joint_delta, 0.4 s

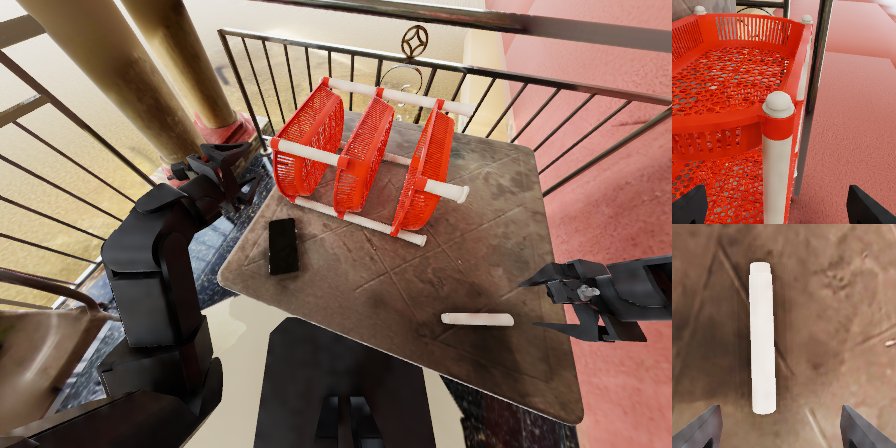R joints -83 97 115 -130 -40 43 33, 272 -316 140, 6 32 -94, 100 -4 5, 59. L joints 3 -12 11 129 103 53 -33, 522 194 227, 85 -51 -15, 16 -2 99, 68. Torso joints 113. Base. Camera 216 24 511, 50 1 -87, 0 -100 -1

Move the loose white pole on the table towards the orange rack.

R526476544503557453462501 L500500500500500505500501 B500500500
